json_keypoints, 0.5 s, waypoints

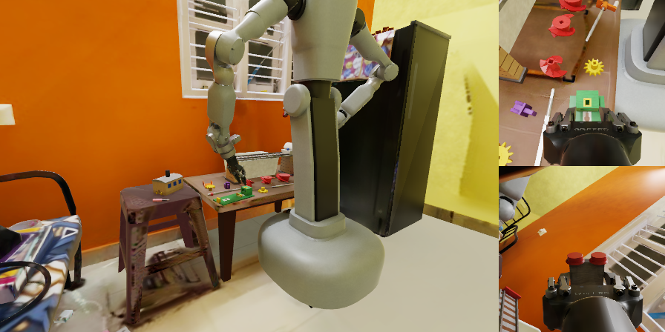R 231 -58 440, 53 82 21, 39 -46 80, 60. L 151 303 76, 8 -47 -88, -99 -16 0, 42. Camera -814 885 450, 81 -53 -25, -54 -84 1
{"right": {"points": [168.2, -156.6, 414.5, 215.7, -39.5, 408.1, 246.9, -76.0, 472.0]}, "left": {"points": [141.5, 359.5, 181.2, 120.7, 297.7, 75.9, 181.9, 307.7, 76.1]}}

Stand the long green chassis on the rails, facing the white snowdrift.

{"right": {"points": [168.2, -156.6, 414.6, 223.7, -48.8, 424.4, 239.0, -66.7, 455.8]}, "left": {"points": [144.7, 339.7, 139.2, 110.5, 276.4, 34.0, 195.4, 289.7, 33.5]}}
